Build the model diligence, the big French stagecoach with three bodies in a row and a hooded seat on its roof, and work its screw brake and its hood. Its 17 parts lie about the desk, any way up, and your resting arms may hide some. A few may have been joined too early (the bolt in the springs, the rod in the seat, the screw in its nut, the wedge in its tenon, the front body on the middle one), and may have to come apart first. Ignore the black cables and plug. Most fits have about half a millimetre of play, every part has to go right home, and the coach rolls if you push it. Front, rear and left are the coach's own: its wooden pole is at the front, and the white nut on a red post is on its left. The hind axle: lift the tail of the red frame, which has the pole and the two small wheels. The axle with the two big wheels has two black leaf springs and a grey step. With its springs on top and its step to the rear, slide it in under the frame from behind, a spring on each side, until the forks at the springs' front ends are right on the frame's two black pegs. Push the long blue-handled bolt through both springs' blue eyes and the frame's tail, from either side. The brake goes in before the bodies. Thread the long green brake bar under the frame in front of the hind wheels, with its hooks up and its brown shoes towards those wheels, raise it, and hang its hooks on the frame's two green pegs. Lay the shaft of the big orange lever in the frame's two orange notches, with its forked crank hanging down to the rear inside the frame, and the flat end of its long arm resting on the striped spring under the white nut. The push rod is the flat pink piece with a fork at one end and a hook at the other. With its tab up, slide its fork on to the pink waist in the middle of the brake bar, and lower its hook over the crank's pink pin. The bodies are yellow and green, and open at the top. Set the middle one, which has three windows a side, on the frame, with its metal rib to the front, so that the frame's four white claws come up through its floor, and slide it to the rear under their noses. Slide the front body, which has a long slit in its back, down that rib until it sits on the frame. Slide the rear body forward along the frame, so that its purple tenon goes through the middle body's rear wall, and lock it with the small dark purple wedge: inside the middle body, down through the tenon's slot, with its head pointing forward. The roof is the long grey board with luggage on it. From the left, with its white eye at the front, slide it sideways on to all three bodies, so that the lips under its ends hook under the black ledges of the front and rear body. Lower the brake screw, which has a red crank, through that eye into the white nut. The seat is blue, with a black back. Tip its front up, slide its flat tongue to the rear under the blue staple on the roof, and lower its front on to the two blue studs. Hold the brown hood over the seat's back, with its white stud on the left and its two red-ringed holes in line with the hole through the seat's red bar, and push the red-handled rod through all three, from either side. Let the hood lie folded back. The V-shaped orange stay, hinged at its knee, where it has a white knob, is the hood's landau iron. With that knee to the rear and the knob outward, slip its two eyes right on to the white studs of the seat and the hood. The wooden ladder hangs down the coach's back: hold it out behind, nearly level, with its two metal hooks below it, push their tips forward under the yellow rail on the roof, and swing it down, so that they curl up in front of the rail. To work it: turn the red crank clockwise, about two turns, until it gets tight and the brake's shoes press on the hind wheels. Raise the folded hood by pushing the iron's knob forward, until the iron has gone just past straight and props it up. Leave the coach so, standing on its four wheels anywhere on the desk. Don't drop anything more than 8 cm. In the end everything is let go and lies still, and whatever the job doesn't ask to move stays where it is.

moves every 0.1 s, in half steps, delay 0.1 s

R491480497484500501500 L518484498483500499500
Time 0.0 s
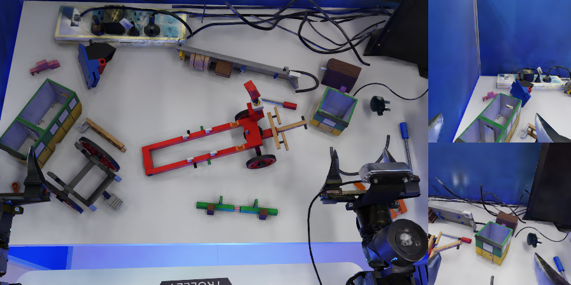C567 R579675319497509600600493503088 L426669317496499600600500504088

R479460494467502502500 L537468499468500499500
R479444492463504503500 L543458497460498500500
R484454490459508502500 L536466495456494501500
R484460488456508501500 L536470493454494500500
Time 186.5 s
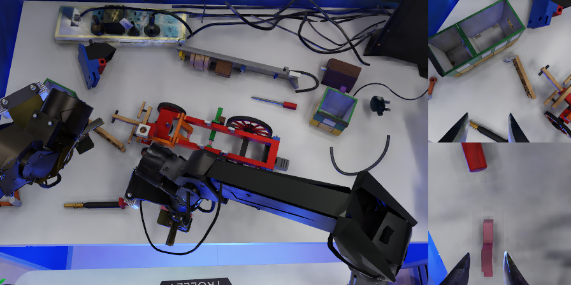C567 R496710300481598504524500597033 L446677322480587546586493551038

hold
R499502498500500500466
R500502500500500500466
R500500500500500500481
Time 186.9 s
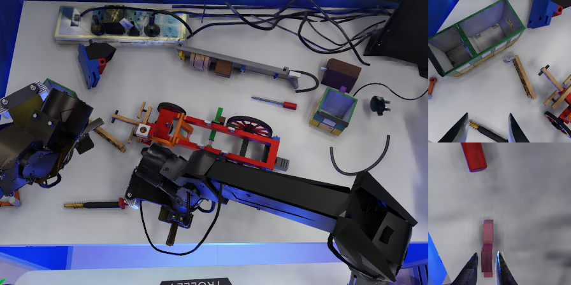C567 R496710300481598504524500597009 L446677322480587546586493551038

R500500500500500500492
R500500500500500500492
R500500500500500500492
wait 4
R502474499 L513512515492488494488
R502446499 L528522529486474488488
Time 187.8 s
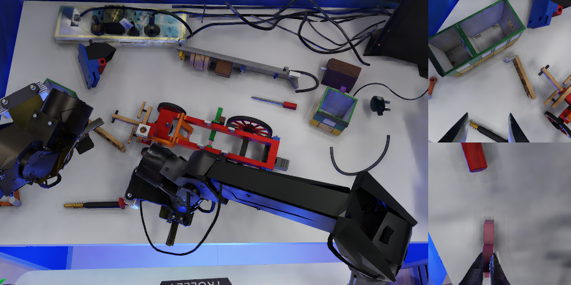C567 R496710300482598504524500597009 L446678323480587545586493551035

R504426511502500506492 L536528535484468482494
R508422525504500511492 L533524532486468483500
R511444522503500510492 L522516523492476488500
R513448527504498513492 L521514519493480490500
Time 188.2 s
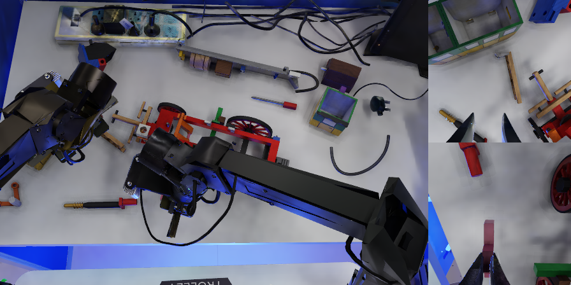C567 R498698304477597507526499597009 L453684330481593532574492567026

R510440532503498518492 L521514521490478488500
R510434539505498522492 L524516522489478487500
R512436544505498523491 L524518522488476487500
R513440548506496525491 L524518524488476489500
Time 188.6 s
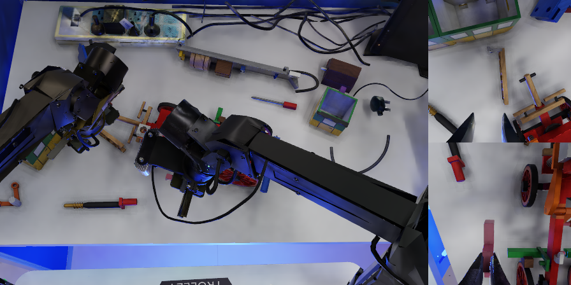C567 R501688311467594509527500596009 L457687334485596524564491577026

R511444549506496525491 L524518522488476489500
R512456557510498531491 L526518521488474487500
R513468563511496534491 L529520525485472486500
R510478551508496527491 L522516518488478489500
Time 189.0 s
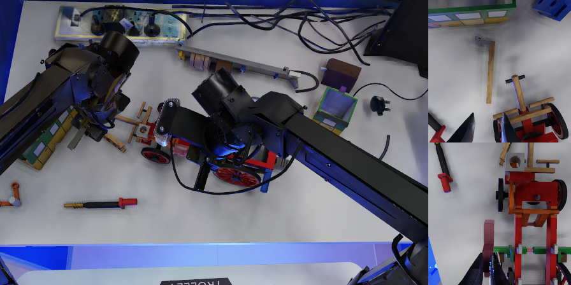C567 R505681323452587513528501596009 L463691340489598514550493586026

R508494552509496529491 L522518518488476489500
R509508556511496534491 L527518525486474488500
R509506548508498527491 L521516519488478489500
R498508534508496518491 L519518513488480489500
